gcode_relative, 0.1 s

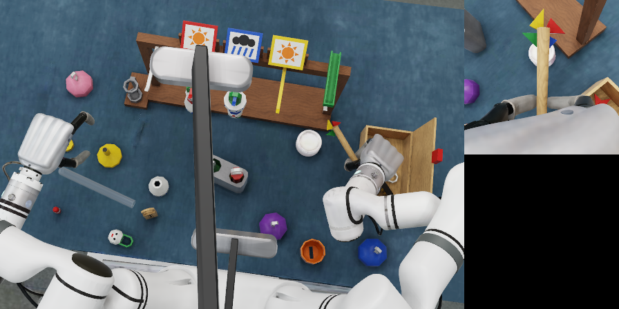R 349 -233 110, 18 47 -87, 74 -64 -19, 12, tips 0 97 118, -16 110 148, -14 79 81, -30 80 71, -46 83 61. L 298 325 240, 34 -59 -73, 87 -11 49, 54, tips 2 82 134, 19 131 150, 18 80 81, 34 81 71, 54 79 71. Camera -4 -1 1354, 26 3 -97, 11 -99 0

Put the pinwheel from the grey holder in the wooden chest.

T1 G91 G1 X-1.6 Y-7.6 Z-2.7 A-2.0 B1.3 C-2.9 S0.0
T2 G91 G1 X0.0 Y0.0 Z0.0 A0.0 B0.0 C0.0 S60.5
